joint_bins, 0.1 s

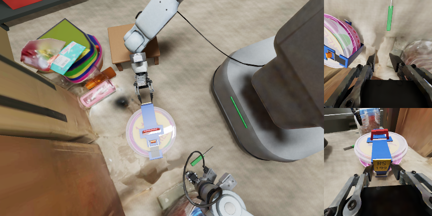R joints -37 38 -31 58 36 28 -55, 414 -229 153, 19 83 -52, 98 -21 2, 50. L joints 22 -34 49 -106 48 -14 56, 365 174 172, 15 -16 -98, -28 94 -19, 39. Camera 418 -16 937, -8 -19 -98, -92 39 0

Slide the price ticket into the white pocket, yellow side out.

129 130 128 125 127 128 128 99 128 128 128 128 128 128 128 101
